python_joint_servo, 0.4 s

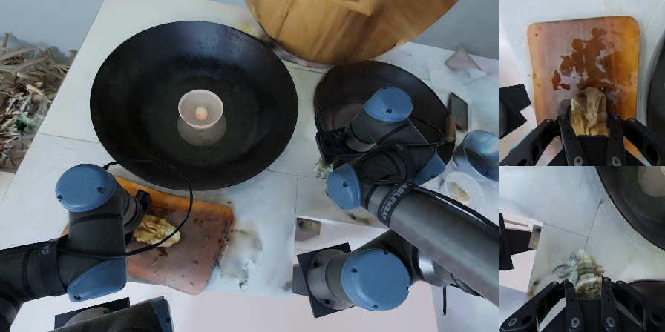R joints -77 -72 -145 -55 89 -76, 300 -376 68, 0 0 -100, 100 -2 0, 44. L joints -88 -69 -152 -51 90 -55, 243 180 38, 0 1 -100, 83 -55 0, 62. Camera 82 15 744, 36 -21 -91, -23 -97 13
right.servo_j([-1.338, -1.249, -2.531, -0.956, 1.548, -1.319])
right.gripper.move(0.044)
left.servo_j([-1.535, -1.199, -2.652, -0.887, 1.563, -0.953])
left.gripper.move(0.062)

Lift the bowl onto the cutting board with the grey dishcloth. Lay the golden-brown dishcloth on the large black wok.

right.gripper.move(0.003)
left.servo_j([-1.536, -1.185, -2.648, -0.903, 1.563, -0.954])
left.gripper.move(0.022)
